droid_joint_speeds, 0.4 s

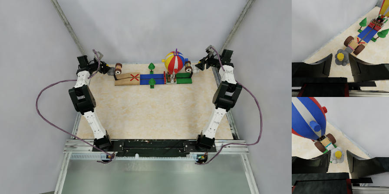R joints -18 127 111 -21 -60 -35, 577 -355 191, 66 69 -31, 72 -69 1, 55. L joints 17 122 102 -14 57 29, 564 344 187, 68 -66 -31, -70 -72 0, 58. Camera -156 12 972, 49 4 -87, 1 -100 -4

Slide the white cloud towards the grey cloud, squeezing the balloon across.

[0.00, 0.01, 0.01, 0.00, 0.00, 0.00, 0.39, 0.00, 0.00, 0.01, 0.00, 0.00, 0.00, 0.36]
